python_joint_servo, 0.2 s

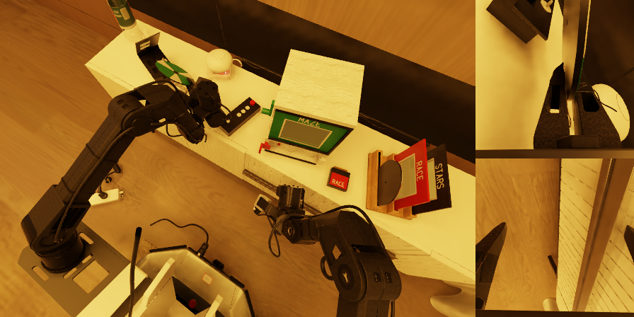R joints 33 133 -68 -21 -25 -68, 374 -108 153, 39 0 -92, 92 3 39, 101. L joints -15 130 -77 -79 77 -48, 518 371 356, 43 89 -14, 66 -20 73, 4. Camera 183 -33 919, 32 21 -92, 54 -84 0
right.servo_j([0.577, 2.329, -1.186, -0.373, -0.439, -1.190])
right.gripper.move(0.101)
left.servo_j([-0.254, 2.276, -1.338, -1.382, 1.342, -0.829])
left.gripper.move(0.004)

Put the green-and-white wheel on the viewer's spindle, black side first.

left.servo_j([-0.244, 2.310, -1.426, -1.392, 1.364, -0.935])
left.gripper.move(0.000)
